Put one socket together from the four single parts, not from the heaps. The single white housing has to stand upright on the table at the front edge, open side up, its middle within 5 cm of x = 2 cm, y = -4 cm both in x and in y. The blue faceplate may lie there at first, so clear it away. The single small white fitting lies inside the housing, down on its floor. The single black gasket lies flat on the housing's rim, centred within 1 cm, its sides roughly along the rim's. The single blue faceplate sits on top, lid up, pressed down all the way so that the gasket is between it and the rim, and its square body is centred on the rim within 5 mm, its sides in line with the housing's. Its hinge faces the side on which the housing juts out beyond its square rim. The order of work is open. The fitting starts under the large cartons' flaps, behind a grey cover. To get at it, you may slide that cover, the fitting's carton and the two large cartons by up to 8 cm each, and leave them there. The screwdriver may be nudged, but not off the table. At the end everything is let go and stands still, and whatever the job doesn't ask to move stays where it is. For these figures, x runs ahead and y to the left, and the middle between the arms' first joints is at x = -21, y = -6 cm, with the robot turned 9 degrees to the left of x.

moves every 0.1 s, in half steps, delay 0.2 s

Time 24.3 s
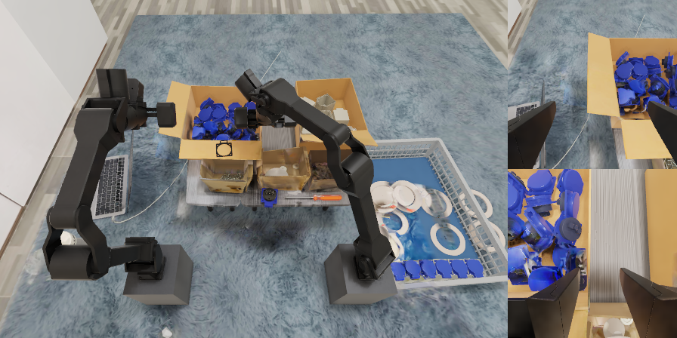C557 R510672406501587549600498503037 L429643389501565576600500498086

R518498475496500500510
R517500476
R517498476496500500500
R515496476
R515494476496500500500
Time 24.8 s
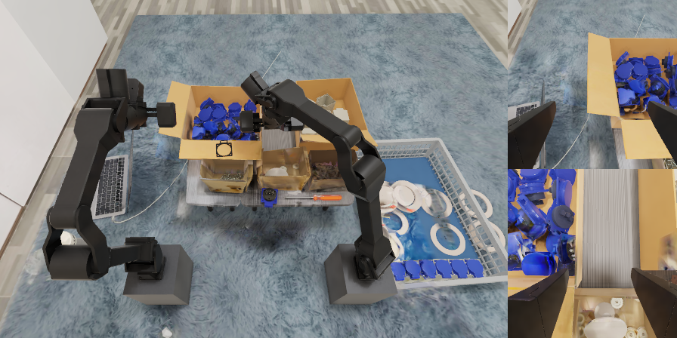C557 R514671400501589546600498503058 L429643389501565576600500498086

R517498476494502500500
R515500476496502500514
R514504473494500500514
R514504473494500500507
R512502473494500500500
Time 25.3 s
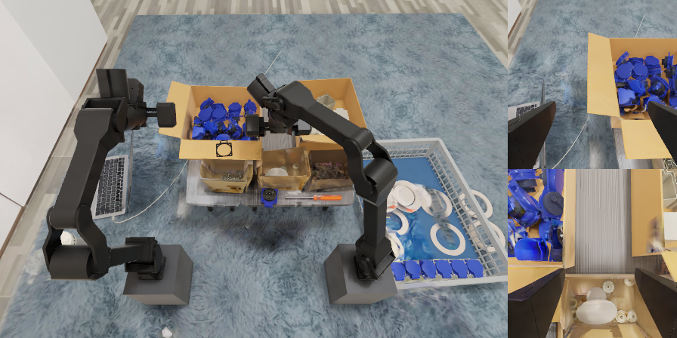C557 R519670394501591542600498502074 L429643389501565576600500498086

R512504473494500500500
R514504473493500502500
R512504474493500502500
R509502482
R506504483496500500514
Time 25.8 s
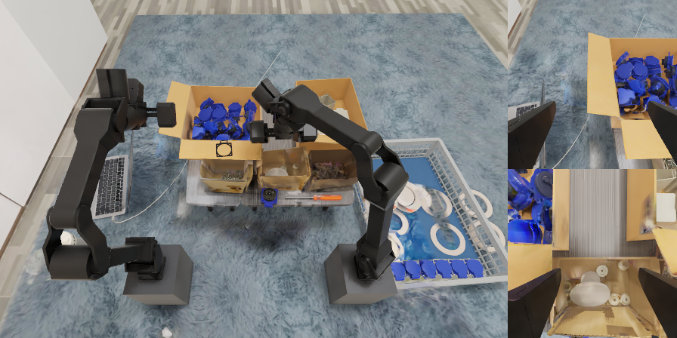C557 R522670387501593537600498502072 L429643389501565576600500498086

R506504483496500500514
R506504483496500500507
R508504484
R506504485496500499500
R505504487
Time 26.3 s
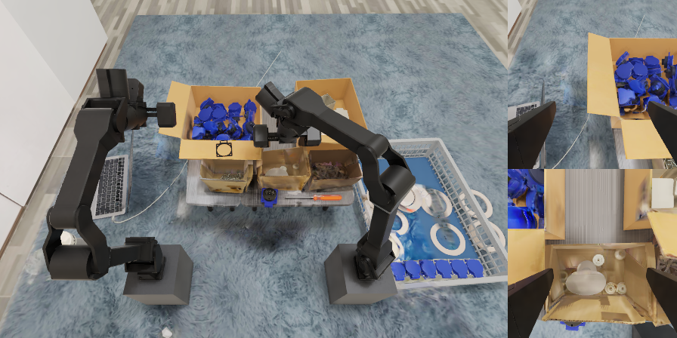C557 R524671382501594534600498502086 L429643389501565576600500498086

R504502489497500501500
R504504489
R503502491497500501500
R503502492
R503502492498500499500
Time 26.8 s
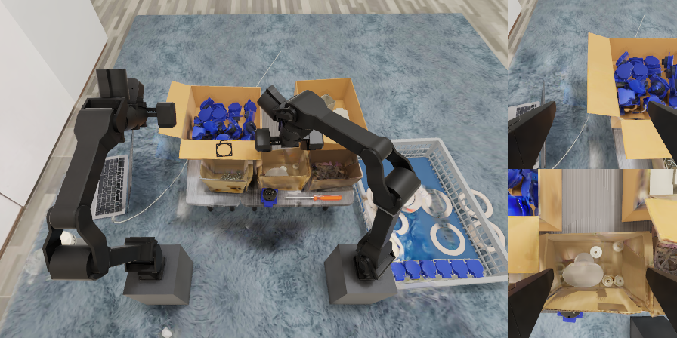C557 R525672380501595532600498502086 L429643389501565576600500498086

R503502491
R501502492497500501500
R503502491
R503502491
R503502491498500499500
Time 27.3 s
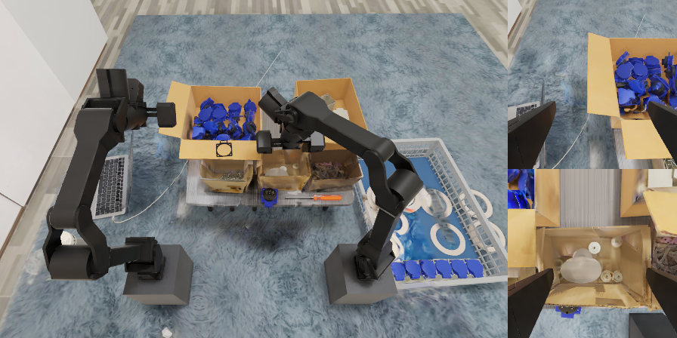C557 R526672378501595530600498502086 L429643389501565576600500498086

R503502492
R501502492497500501500
R502502494
hold
hold
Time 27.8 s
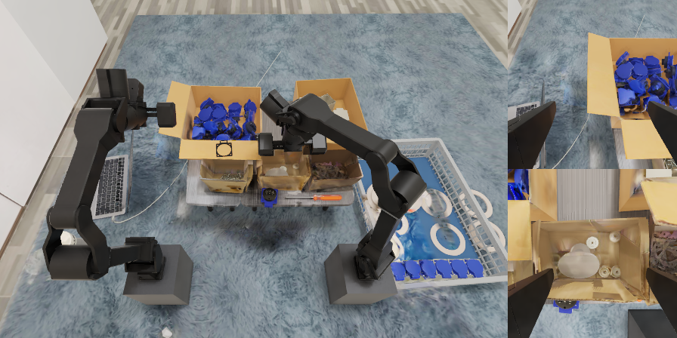C557 R527672376501596529600499502086 L429643389501565576600500498086

hold
hold
R511500500
R522498498
R530500498
R530500500
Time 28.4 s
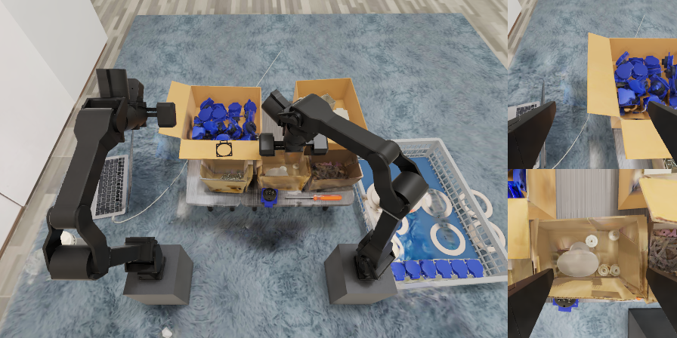C557 R529672376501596529600499501086 L429643389501565576600500498086

R528500500
R524500498
R523500500
R519500501
R517500500
